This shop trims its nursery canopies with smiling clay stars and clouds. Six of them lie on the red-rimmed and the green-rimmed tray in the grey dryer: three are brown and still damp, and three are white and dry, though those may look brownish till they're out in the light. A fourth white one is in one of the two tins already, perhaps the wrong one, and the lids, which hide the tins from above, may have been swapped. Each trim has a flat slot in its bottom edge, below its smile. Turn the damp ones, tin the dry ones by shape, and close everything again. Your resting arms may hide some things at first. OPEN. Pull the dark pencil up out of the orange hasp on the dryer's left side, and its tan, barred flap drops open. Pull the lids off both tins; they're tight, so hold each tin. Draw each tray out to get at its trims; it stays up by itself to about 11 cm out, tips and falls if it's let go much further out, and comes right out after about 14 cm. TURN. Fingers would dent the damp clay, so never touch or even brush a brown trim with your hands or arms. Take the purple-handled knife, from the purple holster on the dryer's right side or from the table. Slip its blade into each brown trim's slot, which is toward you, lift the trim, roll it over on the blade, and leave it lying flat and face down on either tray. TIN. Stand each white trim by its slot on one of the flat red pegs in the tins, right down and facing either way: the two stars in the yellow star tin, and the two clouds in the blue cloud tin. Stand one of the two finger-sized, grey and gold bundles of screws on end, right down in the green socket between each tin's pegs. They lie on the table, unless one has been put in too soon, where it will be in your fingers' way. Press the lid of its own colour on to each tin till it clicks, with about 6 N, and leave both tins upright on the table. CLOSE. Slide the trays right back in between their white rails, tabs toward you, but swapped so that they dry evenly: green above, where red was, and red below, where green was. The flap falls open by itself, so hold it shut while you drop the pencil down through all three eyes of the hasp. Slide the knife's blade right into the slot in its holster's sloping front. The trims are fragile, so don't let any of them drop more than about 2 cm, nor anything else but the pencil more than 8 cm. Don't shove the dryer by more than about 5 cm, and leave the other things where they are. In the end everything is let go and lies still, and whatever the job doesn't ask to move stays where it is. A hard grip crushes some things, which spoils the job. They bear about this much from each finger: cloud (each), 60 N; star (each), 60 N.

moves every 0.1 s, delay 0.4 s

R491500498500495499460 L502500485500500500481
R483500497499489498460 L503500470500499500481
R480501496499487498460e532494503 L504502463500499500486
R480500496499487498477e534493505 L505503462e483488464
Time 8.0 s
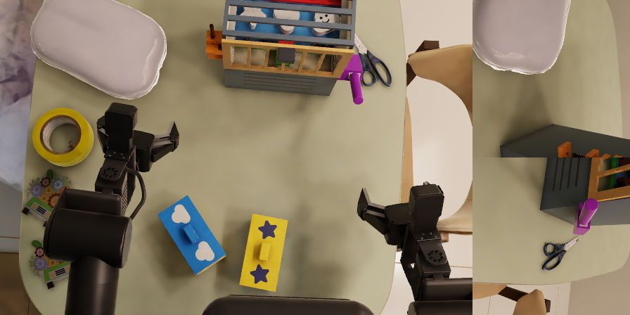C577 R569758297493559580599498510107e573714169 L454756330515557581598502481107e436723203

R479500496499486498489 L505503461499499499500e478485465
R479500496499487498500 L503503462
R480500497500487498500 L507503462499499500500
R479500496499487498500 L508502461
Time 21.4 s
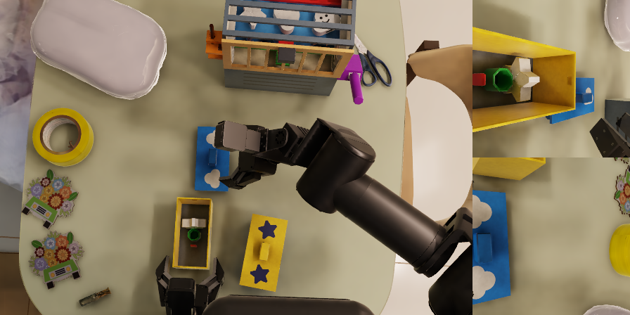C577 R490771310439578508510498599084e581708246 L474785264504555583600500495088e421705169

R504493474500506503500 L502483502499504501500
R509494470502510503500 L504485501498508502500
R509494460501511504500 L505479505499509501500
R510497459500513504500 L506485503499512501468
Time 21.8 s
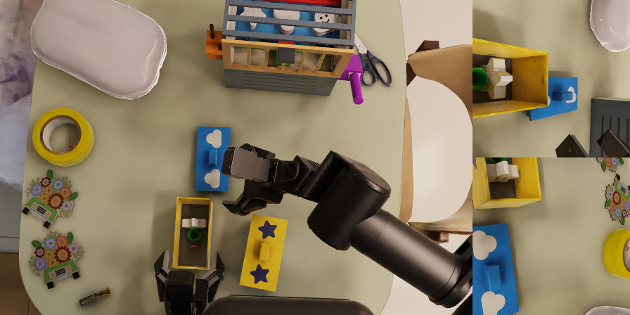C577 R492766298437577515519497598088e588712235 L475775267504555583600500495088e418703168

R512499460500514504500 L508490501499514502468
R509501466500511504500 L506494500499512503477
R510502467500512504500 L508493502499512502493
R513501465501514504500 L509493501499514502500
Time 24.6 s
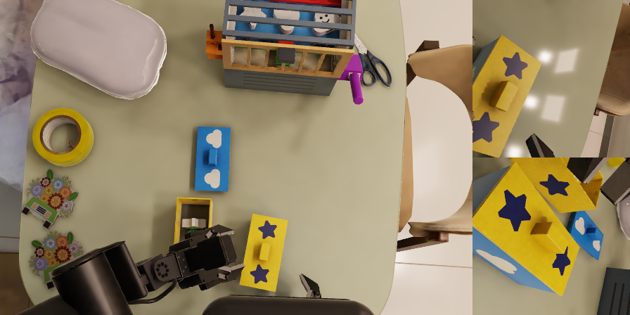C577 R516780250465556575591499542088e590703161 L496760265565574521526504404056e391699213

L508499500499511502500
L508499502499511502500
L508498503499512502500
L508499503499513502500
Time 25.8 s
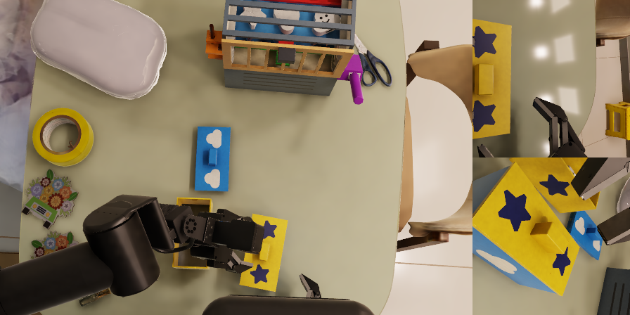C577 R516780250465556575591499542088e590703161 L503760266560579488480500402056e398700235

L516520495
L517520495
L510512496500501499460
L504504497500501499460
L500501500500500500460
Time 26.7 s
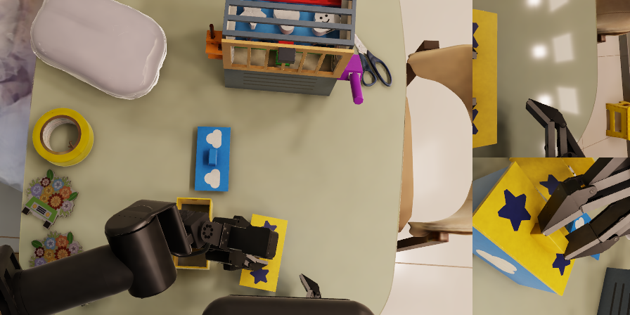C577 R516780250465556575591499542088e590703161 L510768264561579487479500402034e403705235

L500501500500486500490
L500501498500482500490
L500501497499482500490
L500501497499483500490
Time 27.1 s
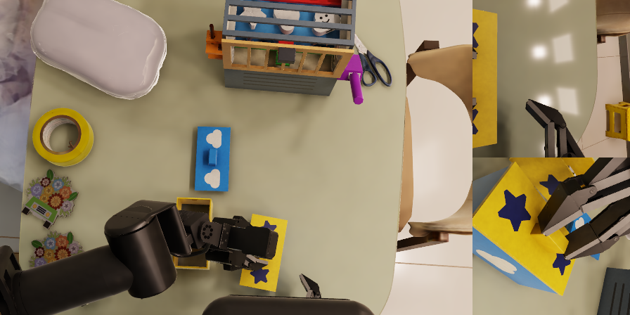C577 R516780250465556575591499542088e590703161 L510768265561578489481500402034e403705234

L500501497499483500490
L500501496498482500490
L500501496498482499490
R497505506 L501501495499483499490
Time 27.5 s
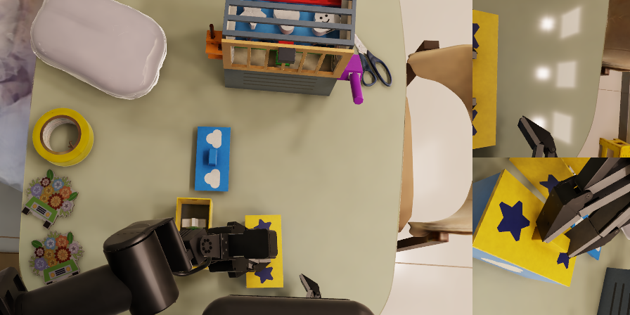C577 R516780250465556575591499542088e590703161 L510768265562579504505502400034e404708226

R495510513 L501501494499483499490
R493512516 L501501494498490499490
R493513516 L501501495498497500490
R496508509500501501460 L501501496
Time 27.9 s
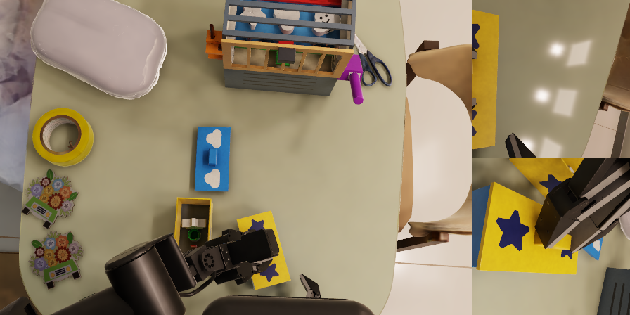C577 R516780251465556575591499542088e590703161 L509768266559578520530502405034e408713216

R499502504500501500460 L501501497
R500500500500500500460 L501501497
R501500500500500500460 L501500497
R501500500500500500460 L501500497
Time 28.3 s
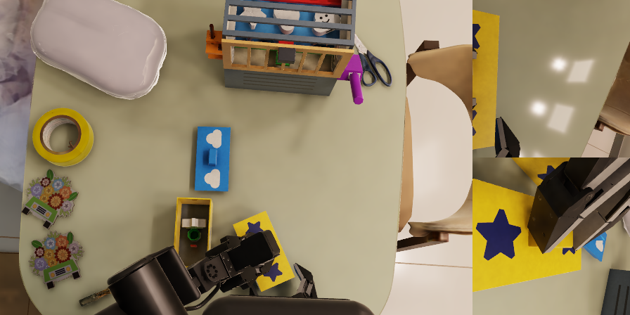C577 R514785256466556576591500542083e586707164 L509768265556578527541501409034e412715209

R501500500500500500460 L501500497
L501495497
L501491497
L502483498
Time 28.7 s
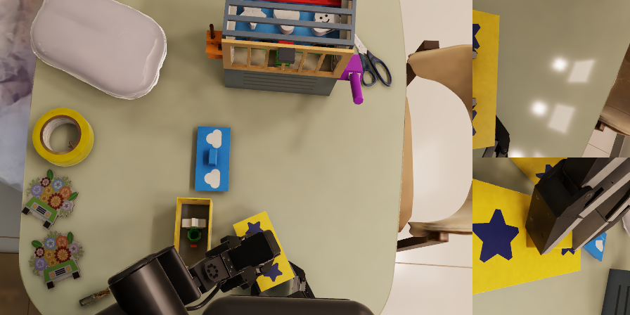C577 R513785256465556576591500542069e586708165 L509768265556578527541501409034e412715209

R503501503 L503476500
R503501503 L509477506
R503500503 L512482511
R501500501500500499521 L520489523502499499490
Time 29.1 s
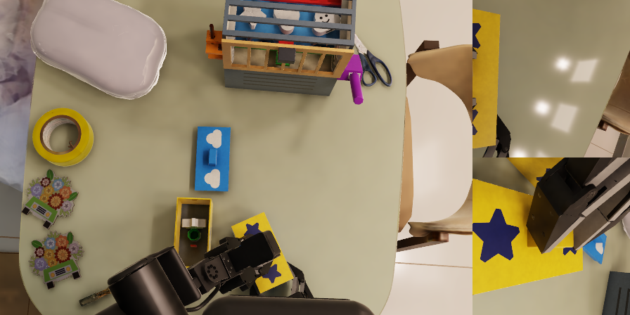C577 R512785256464556575591501542069e586708165 L508767264555580526541501409034e412716209

R500500500500500499521 L527493529502499498490
R500500500500500500518 L531496532503499499490
R498499499500500501506 L520496523503499499490
L519502523503499499490
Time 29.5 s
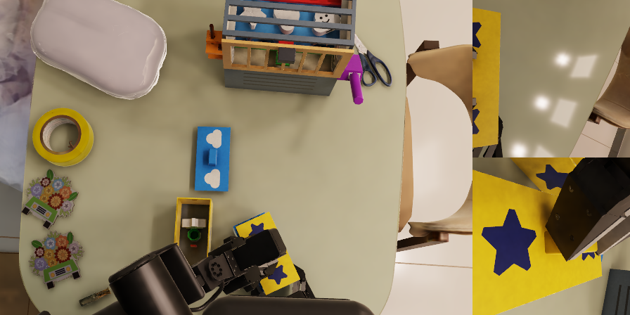C577 R513785256465556575591500542069e586708165 L512761264556580523540499409034e416717212

L521510526
L526512529
L518505523
L516509521
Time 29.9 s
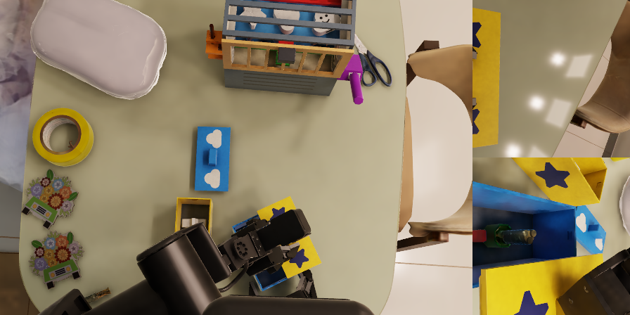C577 R513785257466556576591500541087e586708165 L521761272556579523540498409034e426721220

L519516523
L520519523
L515511520
L510510516
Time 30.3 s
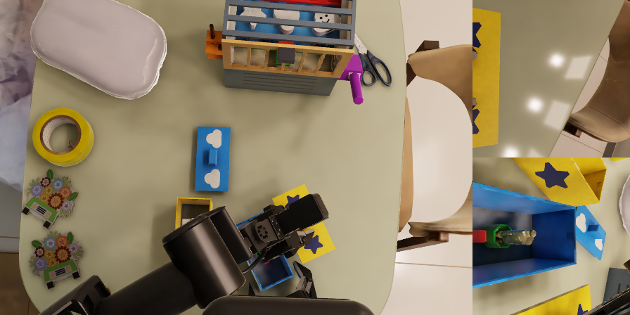C577 R513785257466556576591500541088e586708165 L529767279556579524541499409034e433722225

L508511514
L506512512e503498511
L506508512e502497512
L502502512
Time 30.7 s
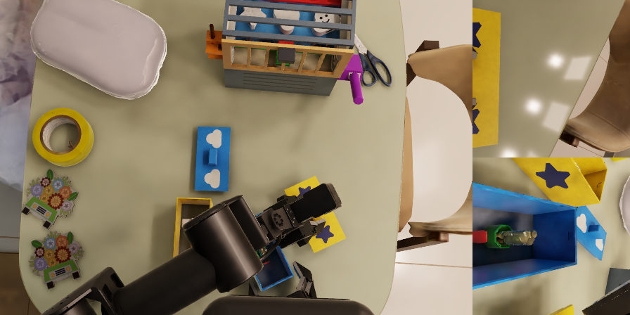C577 R513785257466556576591500541088e586708165 L536774284556579524541499409034e439722228

L500502510
L501502507
L501504507
L501504507
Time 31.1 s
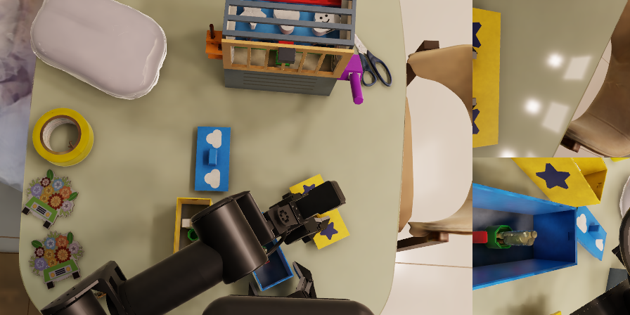C577 R513785257466556576591500541088e586708165 L538780286556579524541499409034e440721231

L500504507e498498506
L500503507e497498507
L498503506501500500523
L497502505501499501523
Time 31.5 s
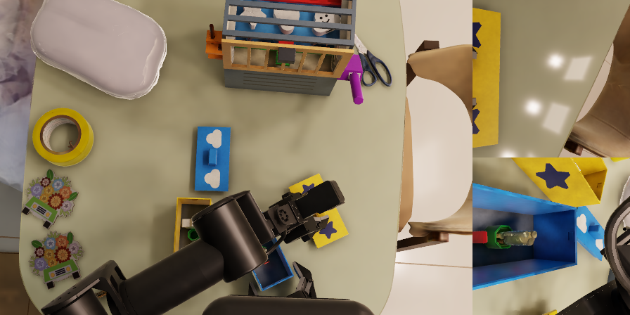C577 R513785257466556576591500541088e586708165 L538782286556579524541499409034e440721231

L496501505501499501520
L499497506502499500506
L500497506
L500497506
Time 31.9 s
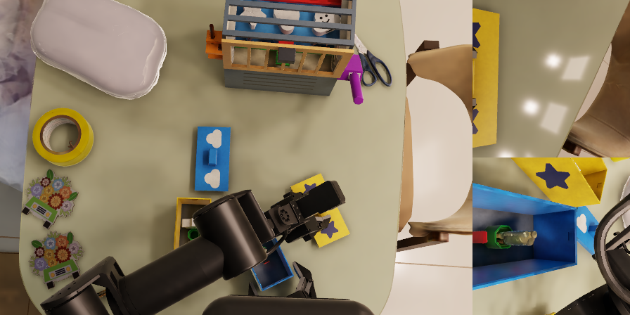C577 R513785257466556576591500541088e586708165 L539783286557579524540499409042e440721233

L500497505
L500498504
L500499503
hold
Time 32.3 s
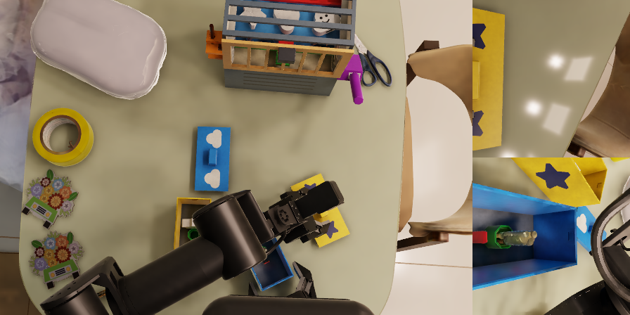C577 R513785257466556576591500541088e586708165 L538784287556579524541499409055e440721233

hold
hold
R498479505 L491482498
R496459509 L482465495
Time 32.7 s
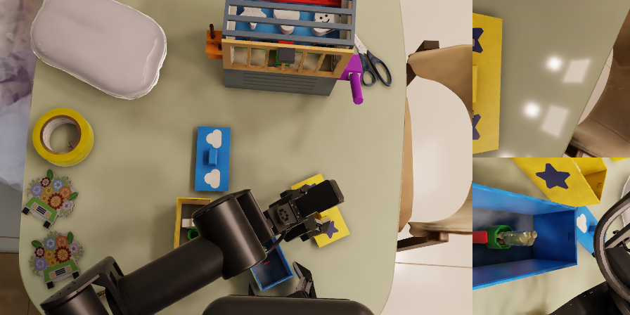C577 R513785257466556576591500541088e586708164 L539783287556579525541500409055e439721233

R500453515501499500500 L477454505502502495475
R506463515501498500500 L474454515502504492475
R515474518501496500500 L472462520502503494482
R521481520501494500500 L478466519503502495495
R526484523501493499500 L482470514502503495500
R518488518502496499500 L488480510501502496500
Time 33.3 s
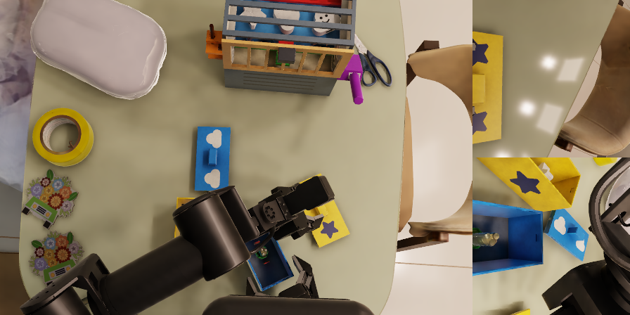C577 R512772260465556575591500543088e589706164 L532770288560576525539499408042e432719233

R519488518502496498500 L487480511501501496500
R520487519500494499500 L486475510501503495500
R527483526502493499500 L481470515502503495500
R518487518502496499500 L486480511502501497500
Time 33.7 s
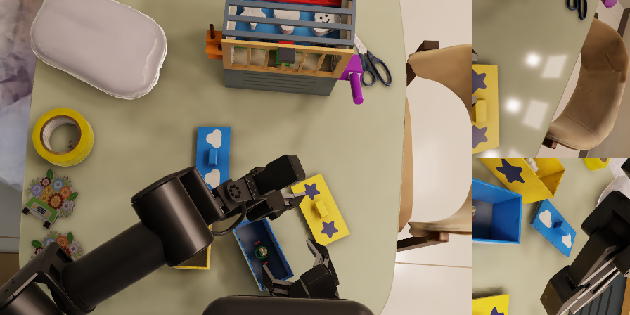C577 R519765266459556571587501550088e597704167 L524757295566571525536499407031e421715236

R519489517501496499500 L487480511502501497500
R520486519500494500500 L486475510501503495500
R527483526502494498500 L481470515501503495500
R518487518502496498500 L487480511501501497500
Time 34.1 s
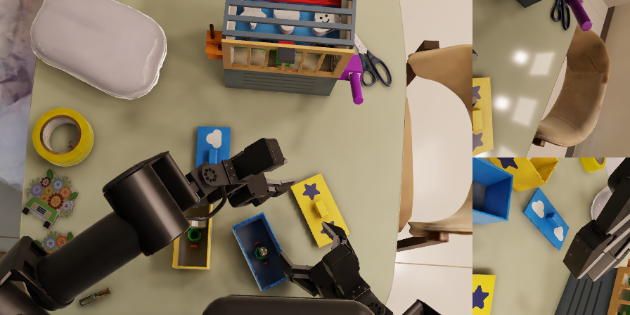C577 R527761272453557568583500556088e604702172 L518748299572566524533498406031e415712237

R518488517502496499500 L487482513502501497500
R520486518501494500500 L485479515501503495500
R528484525501493498500 L478476522502503495500
R519489518501496498500 L485484515501501497500
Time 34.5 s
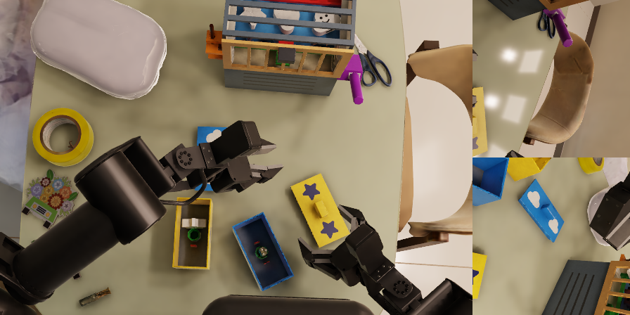C577 R534757279449557564578501562088e610699177 L513738304576561522530498405031e409708238

R519489518502496499500e507497509 L485491518501501496500
R521488518500494500500e509495512 L484493523501503494500
R528485525501494498500 L477494532501502495500
R519489518502496498500 L485496521501501497500
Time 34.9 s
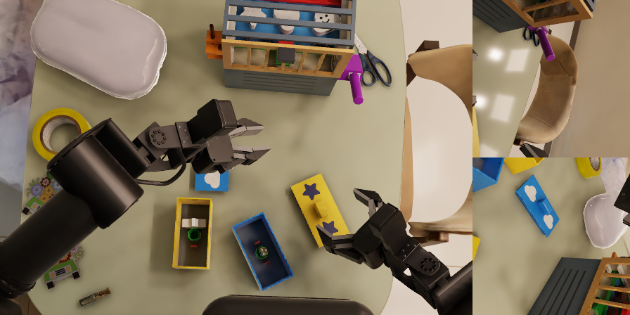C577 R541752285443557560573501569088e616696182 L507730310581555521527498404031e405704240

R519489517502497499500 L486498523501501497500
R521488518500495500500 L484500526501503495500
R527484524501494498500 L480501534502502495500
R519488518502496498500 L488500522501501497500
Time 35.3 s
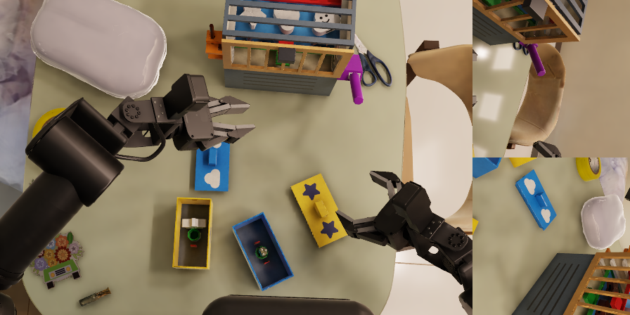C577 R548748291439557555567501574088e619694187 L501727319585549519523498403031e403702241

R509493510 L489499522501501496500
R502498503 L486499527501503495500
R501499502 L481501534501502495500
L489499523501501496500
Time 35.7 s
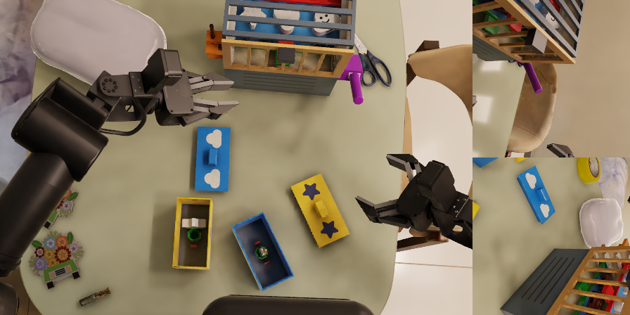C577 R556744297435557550561500579088e623691192 L495726329588544517520498402031e405701245

L489499522501501496500
L486499527501503495500
L482500534501502495500
L490498523501501496500
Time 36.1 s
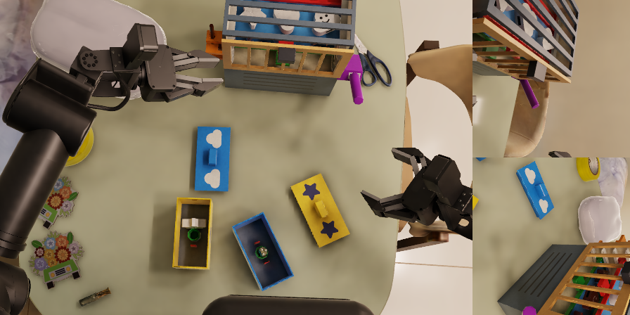C577 R557743299435557550561499579088e623691193 L489726339592537515517499401031e409700251

L491498523501502496500
L488499528501503495500
L498500525500501496500
L513499515
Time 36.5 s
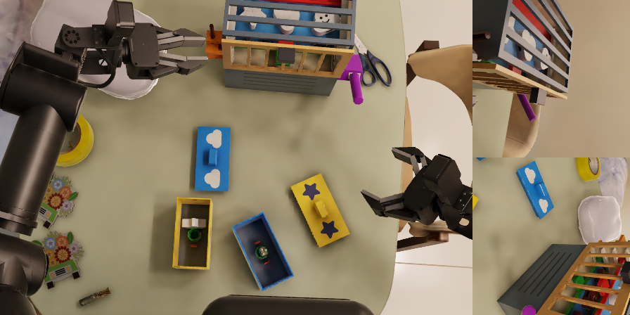C577 R557743299435557550561499579088e623691193 L483726349594531513514500401031e416698259

L524503506
L527506503
L519504501500501500470
L508501500500501500470
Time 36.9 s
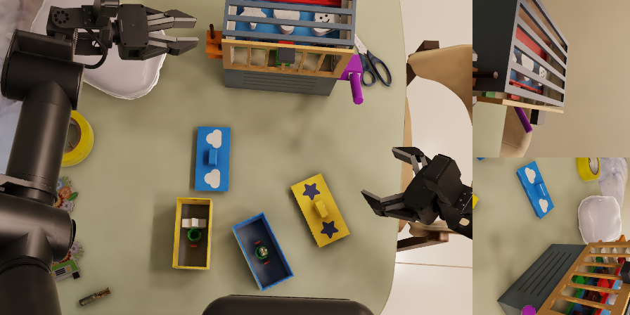C577 R557743299435557550561499579088e623691194 L480727358596526511511500401031e426693269

L500500500500500500481
L500501499500500500495
L500501499500500500494
L500501499500500500495
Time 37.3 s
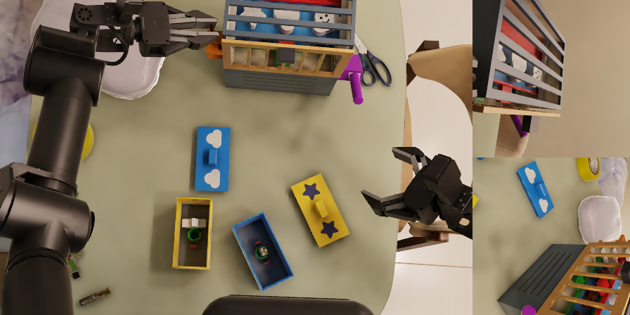C577 R557743299435557550561499579088e623691194 L488728359596526510511500401013e432692272

L500491499
L500482499
L500474499
L500474499
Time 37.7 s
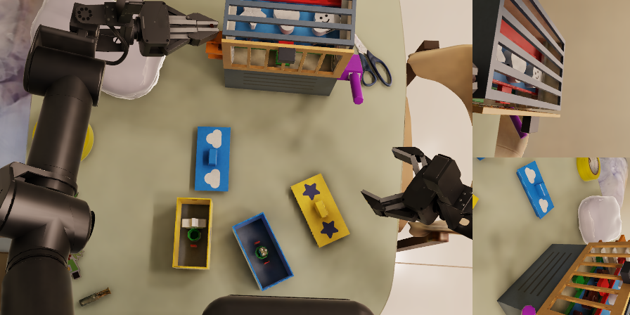C577 R557743299435557550561499579088e623691194 L488728359596526511511500401007e432692272

L500477499
L500487499
L500490500
L500490500
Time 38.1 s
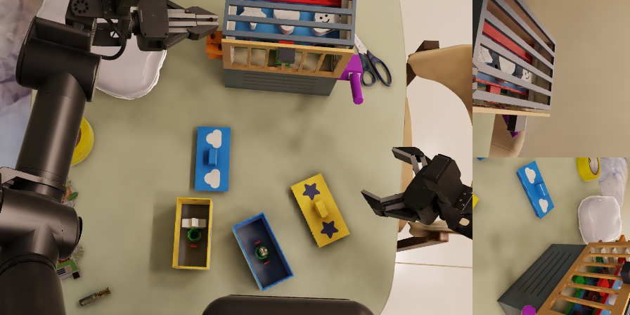C577 R557743299435557550561499579088e623691194 L488721360596526511511500401007e427692270

L500488500
L500489500
L500490500
L500490500
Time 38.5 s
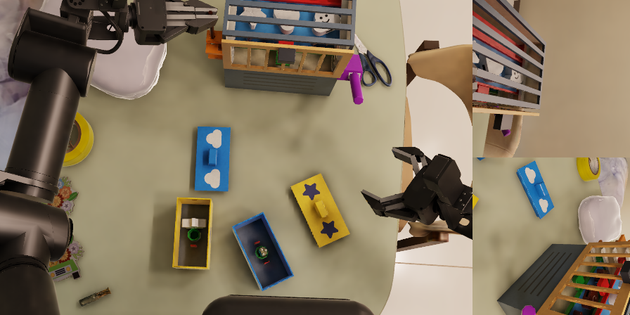C577 R557743299435557550561499579088e623691194 L488716359596526511511500401007e424692269

L500490500
L500490500
L499493501
L499496501
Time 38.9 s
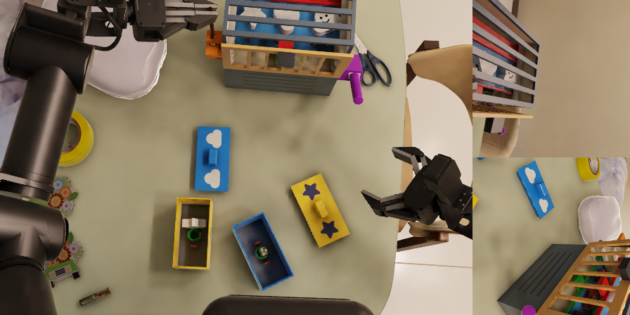C577 R557743299435557550561499579088e623691194 L488712359596526510511500401007e423692269

L500498501
hold
hold
hold
